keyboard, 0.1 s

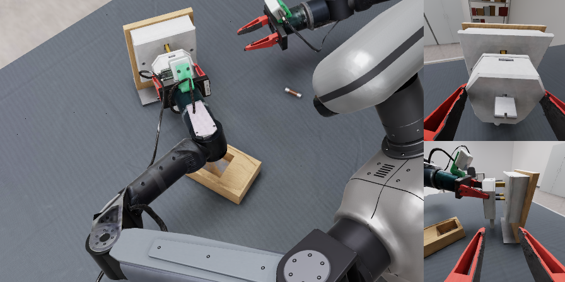R 77 950 800, -93 14 -33, -33 1 94, 41. L -81 949 705, -33 26 91, 94 -1 34, 87. Camera 1132, 0 87 49, 100 0 0

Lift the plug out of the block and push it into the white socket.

L> w1 x40
